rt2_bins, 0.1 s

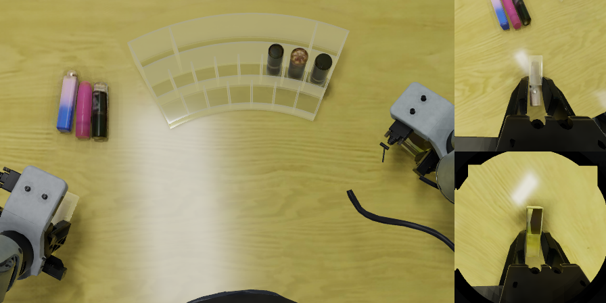R 265 -260 29, 14 13 -98, 65 -76 -1, 21. L 233 203 59, 37 -28 -89, -54 -84 4, 19. Camera 107 14 954, 20 -3 -98, -12 -99 0

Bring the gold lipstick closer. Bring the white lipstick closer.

0 129 128 127 128 127 129 255 123 132 125 131 132 129 255
